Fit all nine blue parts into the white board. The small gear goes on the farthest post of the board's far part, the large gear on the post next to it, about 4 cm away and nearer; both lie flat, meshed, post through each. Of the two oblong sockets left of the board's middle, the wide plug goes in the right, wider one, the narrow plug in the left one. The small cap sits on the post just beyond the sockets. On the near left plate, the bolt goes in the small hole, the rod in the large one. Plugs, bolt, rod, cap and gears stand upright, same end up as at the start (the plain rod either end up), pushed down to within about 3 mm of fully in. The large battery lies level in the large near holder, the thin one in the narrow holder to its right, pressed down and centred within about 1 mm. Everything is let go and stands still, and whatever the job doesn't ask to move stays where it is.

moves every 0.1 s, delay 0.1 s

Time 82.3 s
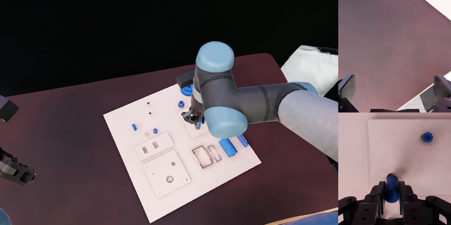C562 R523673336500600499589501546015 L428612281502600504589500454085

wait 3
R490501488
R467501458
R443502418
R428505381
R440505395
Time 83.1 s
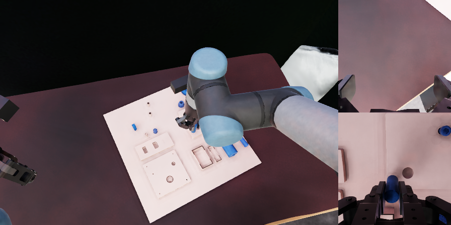C562 R516673328500600500589501546015 L428612281502600504589500454085

R447507388
R462507405
R475506430
R485505454
R492503473
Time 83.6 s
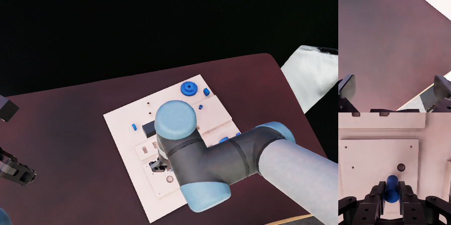C562 R501674299500600500589500546015 L428612281502600504589500454085

R496502486
R498502492
R499502495
R500502496
R500501498
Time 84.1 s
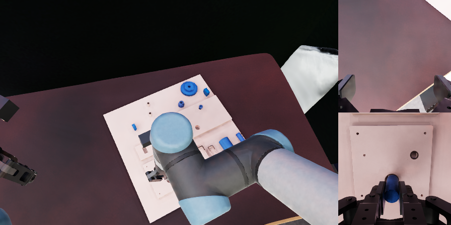C562 R500674294500600500589500546015 L428612281502600504589500454085

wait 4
R500501501
R500502500
R500503500
R501504499
R501504499
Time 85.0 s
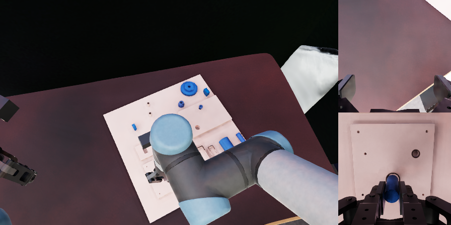C562 R500675293500600500589500546015 L428612281502600504589500454085

R501504499
R501503499
R501503500
R501503500
R500503500
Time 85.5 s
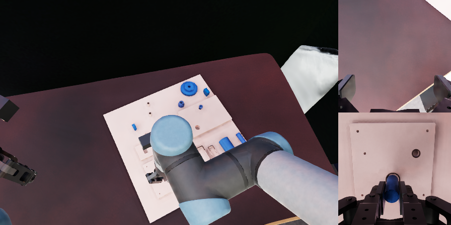C562 R500675293500600500589500546015 L428612281502600504589500454085

R500503500
R500503500
R500502500
hold
R500502500
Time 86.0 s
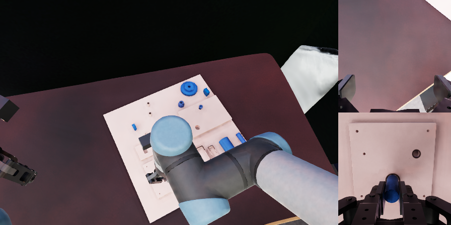C562 R500676293500600499589500546015 L428612281502600504589500454085

hold
hold
R500502500
hold
hold
hold
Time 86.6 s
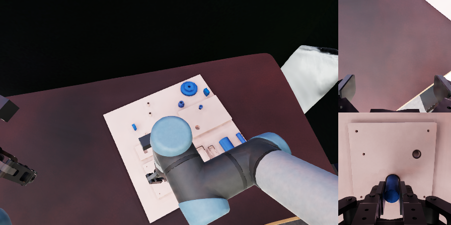C562 R500677293500600499589501546015 L428612281502600504589500454085

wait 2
R500501500
hold
R500502500
R500502500
R500502500
R500503500
R500503500
R500503500
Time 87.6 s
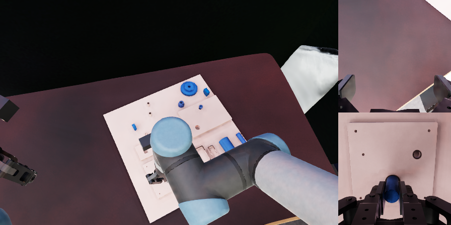C562 R500678293500600499589501546015 L428612281502600504589500454085

R500502500
hold
hold
hold
hold
R500500500500500500514
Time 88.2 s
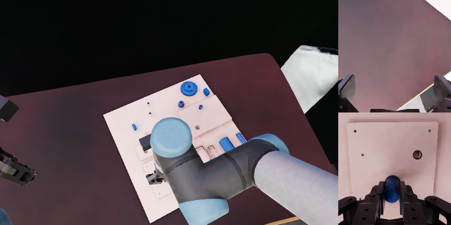C562 R500678293500600499589501546015 L428612281502600504589500454085

R500500500500500500512
R500494500500500500512
R500488500500500500512
R500482500500500500505
R500477501
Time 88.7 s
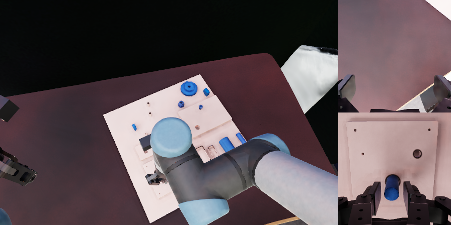C562 R500678293500600499589501546027 L428612281502600504589500454085

R500474501
R500479502
R499484502
R499490502
R499494502
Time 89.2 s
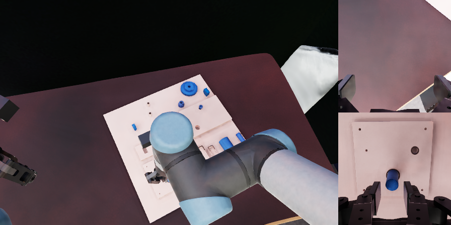C562 R500672293500600499589501546027 L428612281502600504589500454085

R499496502
R499496502
R499497502
R500498502
R500499501
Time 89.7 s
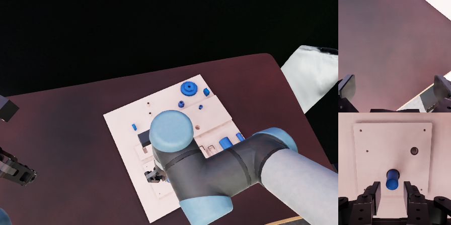C562 R500671293500600499589501546027 L428612281502600504589500454085

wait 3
R506501505
R520503518
R542506535500501500500
R568509551
R591512560500502500500
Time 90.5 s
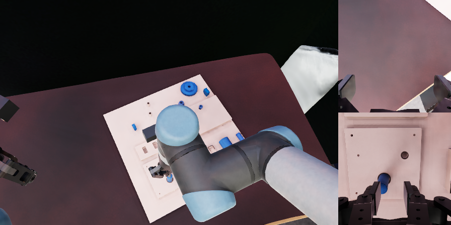C562 R504671297500600500589500545027 L428612281502600504589500454085

R609514561
R589512546
R590511538500502500500
R582511528
R569509520
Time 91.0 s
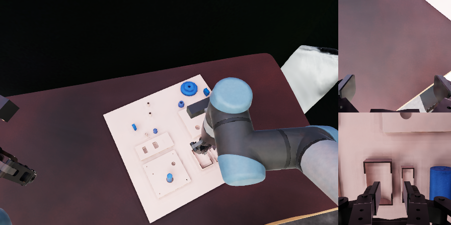C562 R531674314500600500590500544027 L428612281502600504589500454085

R549508512
R531506505
R516504501
R507503499
R503503498
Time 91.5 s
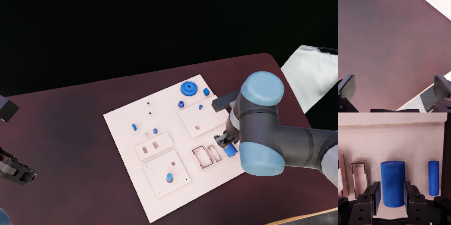C562 R545675319500600501590500543027 L428612281502600504589500454085

R501503498
R500503498
R500502498
hold
hold
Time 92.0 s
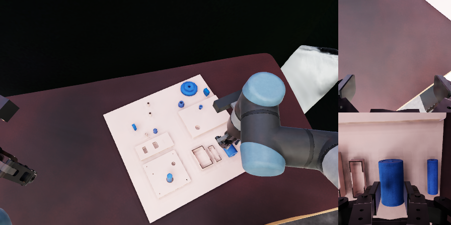C562 R546676318500600500590500543027 L428612281502600504589500454085

hold
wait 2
R500502501500500500521
R500505501500499500521
R500507500500499500521
R500508500500499500521
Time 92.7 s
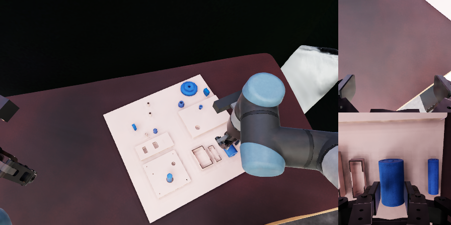C562 R546676318500600500590500543035 L428612281502600504589500454085

R500508500500499500506
R500508500
R500507500500498500500
R500507500
R500506500
